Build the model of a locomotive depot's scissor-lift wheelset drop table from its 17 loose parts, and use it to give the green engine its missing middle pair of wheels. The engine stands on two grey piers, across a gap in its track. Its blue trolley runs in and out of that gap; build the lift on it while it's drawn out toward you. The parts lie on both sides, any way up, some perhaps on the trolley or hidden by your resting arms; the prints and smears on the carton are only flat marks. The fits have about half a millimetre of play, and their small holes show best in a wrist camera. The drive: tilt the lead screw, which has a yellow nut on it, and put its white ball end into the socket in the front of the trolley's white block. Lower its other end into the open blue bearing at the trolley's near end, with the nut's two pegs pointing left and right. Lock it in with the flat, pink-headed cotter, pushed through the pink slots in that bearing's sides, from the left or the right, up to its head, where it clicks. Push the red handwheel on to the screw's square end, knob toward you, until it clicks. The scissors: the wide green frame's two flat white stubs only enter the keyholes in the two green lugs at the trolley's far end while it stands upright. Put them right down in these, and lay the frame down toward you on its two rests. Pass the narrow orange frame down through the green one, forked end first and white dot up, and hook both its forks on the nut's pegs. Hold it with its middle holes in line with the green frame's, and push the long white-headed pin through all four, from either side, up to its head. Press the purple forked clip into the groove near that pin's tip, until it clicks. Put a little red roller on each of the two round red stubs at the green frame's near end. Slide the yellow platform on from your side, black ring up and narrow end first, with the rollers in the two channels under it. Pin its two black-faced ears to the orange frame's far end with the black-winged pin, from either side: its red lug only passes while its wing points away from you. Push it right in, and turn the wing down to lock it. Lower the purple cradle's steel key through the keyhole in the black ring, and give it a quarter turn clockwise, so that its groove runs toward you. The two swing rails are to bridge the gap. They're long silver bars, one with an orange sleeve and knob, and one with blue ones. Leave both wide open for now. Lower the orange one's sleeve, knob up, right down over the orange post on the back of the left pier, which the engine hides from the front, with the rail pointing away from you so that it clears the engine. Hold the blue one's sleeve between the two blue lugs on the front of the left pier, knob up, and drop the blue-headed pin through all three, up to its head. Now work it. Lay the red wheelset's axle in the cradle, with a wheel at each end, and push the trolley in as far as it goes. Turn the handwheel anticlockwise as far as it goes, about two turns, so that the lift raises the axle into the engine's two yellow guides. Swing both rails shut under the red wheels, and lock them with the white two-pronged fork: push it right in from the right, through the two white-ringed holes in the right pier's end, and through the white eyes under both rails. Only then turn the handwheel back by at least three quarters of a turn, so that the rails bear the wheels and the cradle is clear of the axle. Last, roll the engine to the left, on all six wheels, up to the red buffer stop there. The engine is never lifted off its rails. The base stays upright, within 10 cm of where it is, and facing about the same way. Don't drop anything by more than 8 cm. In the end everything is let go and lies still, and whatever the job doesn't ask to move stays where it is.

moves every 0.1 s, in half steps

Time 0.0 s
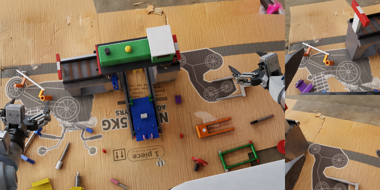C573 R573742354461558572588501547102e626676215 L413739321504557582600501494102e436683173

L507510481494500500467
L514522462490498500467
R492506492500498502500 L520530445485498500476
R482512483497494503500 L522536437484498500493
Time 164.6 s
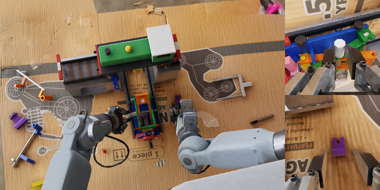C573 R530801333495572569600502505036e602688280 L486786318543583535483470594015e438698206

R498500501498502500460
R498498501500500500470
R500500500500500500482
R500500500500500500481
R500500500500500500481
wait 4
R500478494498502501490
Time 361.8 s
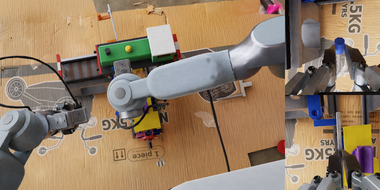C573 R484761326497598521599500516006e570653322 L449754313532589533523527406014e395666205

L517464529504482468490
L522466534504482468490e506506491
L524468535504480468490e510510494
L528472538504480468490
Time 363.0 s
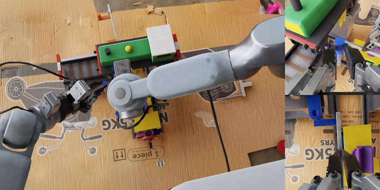C573 R484761326497598521599500516006e570653322 L468741333563555556564504424014e409680203

L524494527503494488490
L521496522502494490490
L516496518500496492490
L513500516
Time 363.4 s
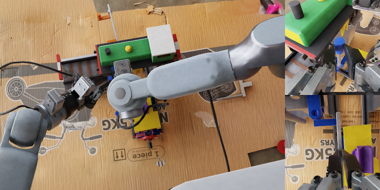C573 R484761326497598521599500516006e570653322 L472741336564550558567500426014e412684205

L509502515
L511502513500498498490
L511502515
L511502513
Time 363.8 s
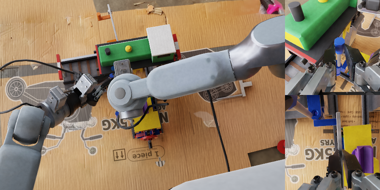C573 R484761326497598521599500516006e570653322 L473741339564550559568500426014e414685206

L506500510
L503498505
L503498503
L503498503
L503498503
hold
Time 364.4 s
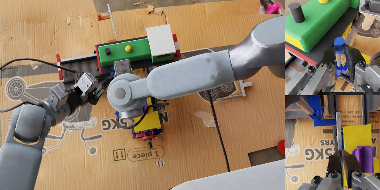C573 R484761326497598521599500516006e570653322 L474741339564550559568500426014e414685207

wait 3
L500504500504498501490
L502508500506494501490
L503512497
L503510497
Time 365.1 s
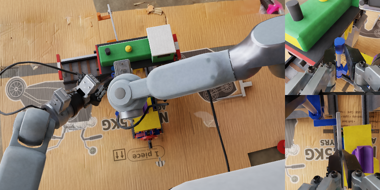C573 R484761326497598521599500516006e570653322 L474743340562549562570502428014e415686206

L498508500
L498510500
L500510498
L500510500
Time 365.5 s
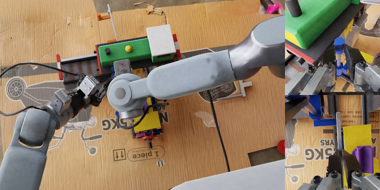C573 R484761326497598521599500516006e570653322 L474745339562548562570502428014e416687206

L498512500
L498514500
L498516500
L498510501
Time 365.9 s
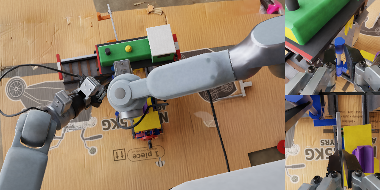C573 R484761326496598521599500516006e570654322 L474747339562548562570502428014e417687206

L498512501
L498514500
L498516500
L498510501
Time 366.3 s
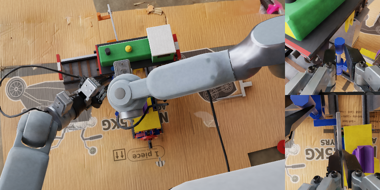C573 R484761326496598521599500516006e570654322 L474749339562548562570502428014e417688206

L498504501
hold
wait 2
R500500500500500500514 L498506500
R500500500500500500508 L498512500
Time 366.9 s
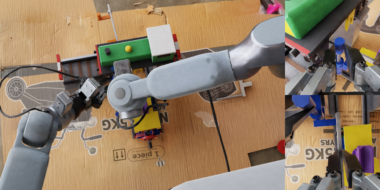C573 R484761326496598521599500516010e570654322 L474750339562548562569502428014e417688207

R500500500500500500505 L498516501
L498518501
L498518500
L498516500
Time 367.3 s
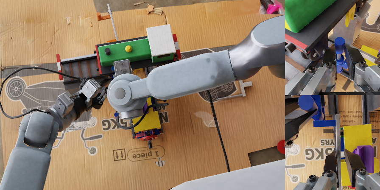C573 R484761326496598521599500516013e570654322 L474753339562548562569502428014e418688207

L498516500
L498516500
L498516500
L498516501
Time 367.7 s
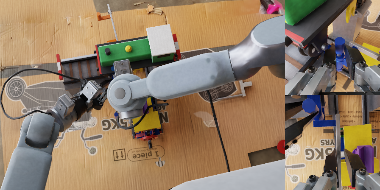C573 R484761326496598521599500516013e570654322 L474756339562548562569502428014e419689208

L498516500
L498520500
L500500500500500500490
hold
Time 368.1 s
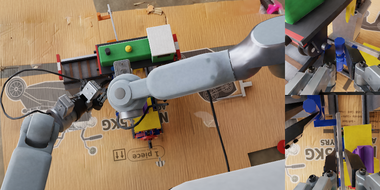C573 R484761326496598521599500516013e570654322 L474756339563547562569502428014e419689208

hold
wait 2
L500506498
L503508495
L501508494
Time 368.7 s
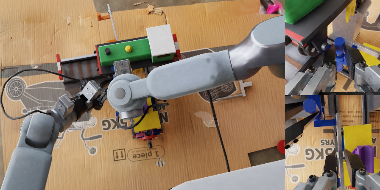C573 R484761326496598521599500516013e570654322 L474756339563547562569502428014e419689208

L500508494
L498508493
L495508495
L497510495
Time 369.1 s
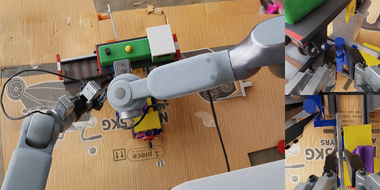C573 R484761326496598521599500516013e570654322 L474756339563547562569503428014e419689208

L499510496
L501510496
L501510494
L500512492
L498512491
L498512491
L500512492
L500512492
L498512491
L498512491
L500512492
L500512494
L500512494
L500512494
L500512492
L499510496500500500490
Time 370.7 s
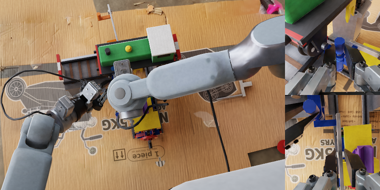C573 R484761326496598521599500516013e570654322 L474756339563546562569503428014e419689208

L498510500
L499514498
L499520498
L499514498
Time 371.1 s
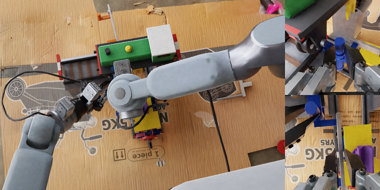C573 R484761326496598521599500516013e570654322 L474758339563546563569503428014e420690208

L499508498
L500504498
L500504498
L499504498
L499506498
L500504498
L500504498
L499506498
L499506496
L499506496
L499508498
L499510496
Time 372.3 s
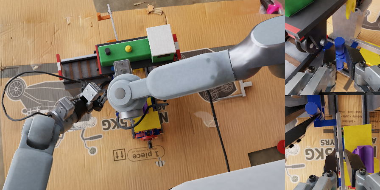C573 R484761326496598521599500516013e570654322 L474758339563546563569503428014e420690208

L499510496
L500500500500500500490
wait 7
L500502500500500500514
L500502500500500500510
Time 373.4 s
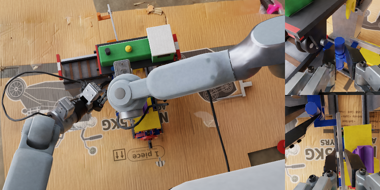C573 R484761326496598521599500516013e570654322 L474758339563546563569503428018e420690208

L500502500500500500508
L502496500
L502496500
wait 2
L492492492
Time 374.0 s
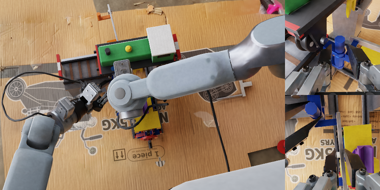C573 R484761326496598521599500516013e570654322 L474758339563546563569503428023e420690208

L484486483
L485492486
L486492488
L486490488
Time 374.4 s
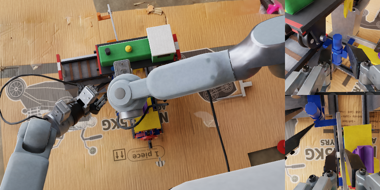C573 R484761326496598521599500516013e570654322 L472756336563546562569503428023e418688205

L483490487
L486490490
L488492489
L488492491
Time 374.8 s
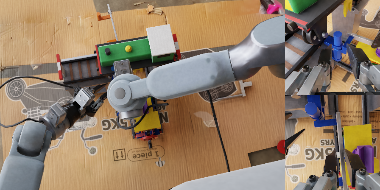C573 R484761326496598521599500516013e570654322 L469755334563546562569503428023e416686203

L488494491
L489494493
L493496494
L497498497
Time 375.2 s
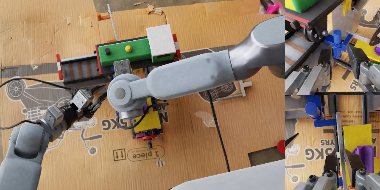C573 R484761326496598521599500516013e570653322 L468754333563546562569503428023e416685202

hold
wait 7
R500488498
R501474494
R500452490
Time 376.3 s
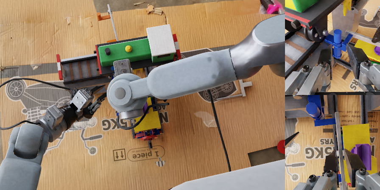C573 R484758325497598521599499516013e570652323 L468754333563546563569503428023e415685202

R500438485
R496458491
R497484497
hold
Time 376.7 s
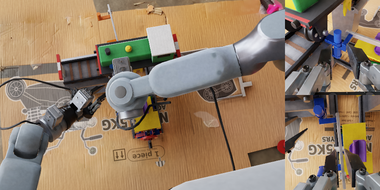C573 R484751324496598521599500517013e571649324 L468754333563546563569503428023e415685202

hold
hold
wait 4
R509482496502498500540
R520464495504498501540
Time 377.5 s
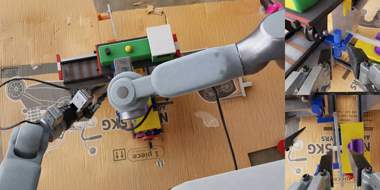C573 R486749323496598522599500517033e573648324 L468754333563546563569503428023e415685202

R541462494507494504538
R557468494511490505519e559454511
R563476489511488505508e558450508
R563480489513486505500
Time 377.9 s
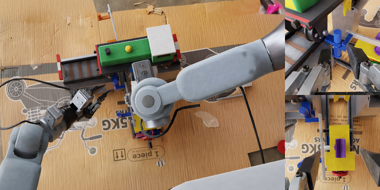C573 R496743323491595529597502523060e584640325 L468754333563546563569503428023e415685202

R571486489513488505500
R574492486511488505500
R572494483511488505500e567468486
R574498484511488505500e566468482
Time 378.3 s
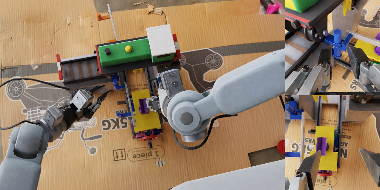C573 R511741322484591537595504531060e599635322 L468754333563546563569503428023e415685202

R574500486512488503500
R576504486512490503500
R574506484511488505500
R577508482511488505500
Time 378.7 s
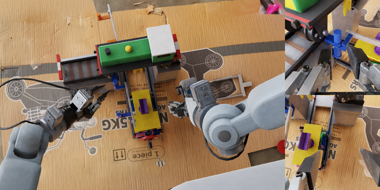C573 R525741321477586545592504539060e614630316 L468754333563546563569503428023e415685202

R576510484511490505500
R570510485510492502500
R561510486508494502500
R544506488506494501500
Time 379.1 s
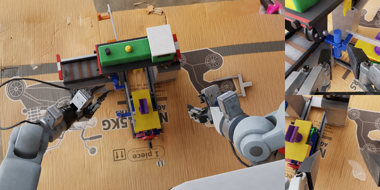C573 R537742319472582550589503545060e626627308 L468754333563546563569503428023e415685202

R531506493
R522504495504496501500
R519502497505496503500
R526506496502498500500
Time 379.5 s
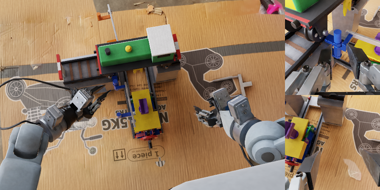C573 R542742318470580551588503547060e631626304 L468754333563546563569503428023e415685202

R521504499502498500500
R518504501504496501500
R519506499
R518504501502498500500
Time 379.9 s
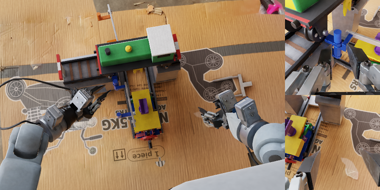C573 R545743317468579552587504549060e634624300 L468754333563546563569503428023e415685202

R514502501
R512504501
R506502501
hold
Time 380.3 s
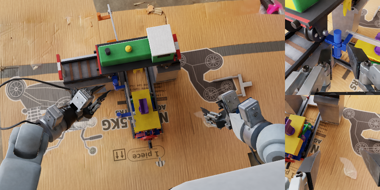C573 R546743317468579552587503549060e636624298 L468754333563546563569503428023e415685202

hold
Re513514481
Re529524458
Re536532445
Re536534439
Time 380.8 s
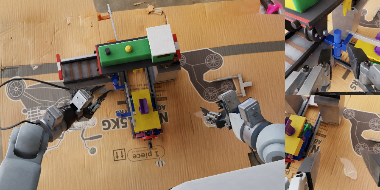C573 R546743317467579552587504549060e640627292 L468754333563546563569503428023e415685202

Re535534433
R505500503e535536426
R509500504e535536418
R513500505e535538412
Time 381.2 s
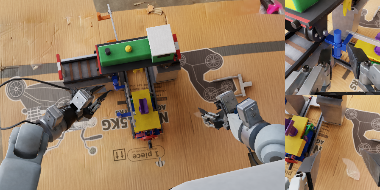C573 R544743317466579552587505549060e644633283 L468754333563546563569503428023e415685202

R515500506e536542400
R521500507503500495500e535546385
R527500509504500493500e537550369
R532502510504500493500e537556353
